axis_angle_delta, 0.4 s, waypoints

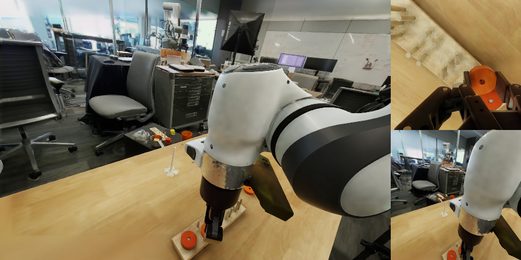R 506 364 45, 0 -1 -100, -68 73 -1, 35. Camera 380 560 399, 67 -60 -45, -61 -78 12

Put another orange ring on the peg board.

position: 0.5 0.3 -0.6; rotation: 0.88 -0.47 -0.05 0.6; gripper: 0.0
